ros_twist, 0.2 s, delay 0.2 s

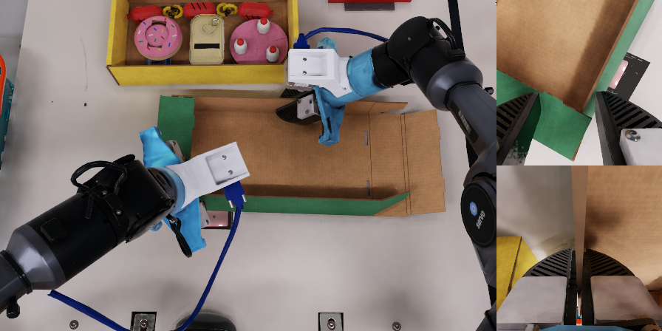R 409 -86 167, 2 62 -78, -100 3 0, 2. L 268 64 210, 27 -9 -96, -90 -38 -22, 50. Camera 122 -29 834, 27 1 -96, 0 -100 -1

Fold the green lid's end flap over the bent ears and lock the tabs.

right_twist: {linear: {x: 0.000, y: 0.000, z: 0.000}, angular: {x: 0.00, y: 0.00, z: 0.00}}
right_gripper: {position: 0.000}
left_twist: {linear: {x: -0.025, y: 0.021, z: 0.004}, angular: {x: -0.12, y: 0.17, z: -0.42}}
left_gripper: {position: 0.065}
